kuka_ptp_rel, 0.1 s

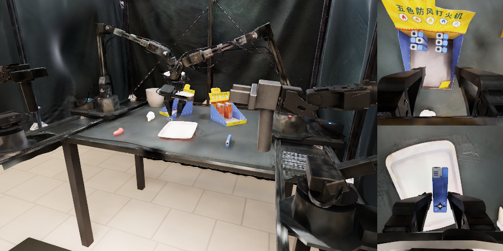R joints 14 25 -5 0 61 -74, -113 9 83, -5 13 -99, 5 99 13, 24. L joints 21 1 22 16 52 -50, 176 111 134, 28 -19 -94, -47 -88 3, 46. Camera -979 -378 350, 89 33 -32, 35 -94 0

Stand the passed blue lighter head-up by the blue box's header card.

R: PTP_REL {A1 -0.66, A2 -2.10, A3 2.48, A4 0.02, A5 -2.54, A6 2.78}
R: GRIP(0.0)
L: PTP_REL {A1 -0.95, A2 -0.76, A3 0.14, A4 -0.64, A5 -0.84, A6 1.87}
L: GRIP(46.9)
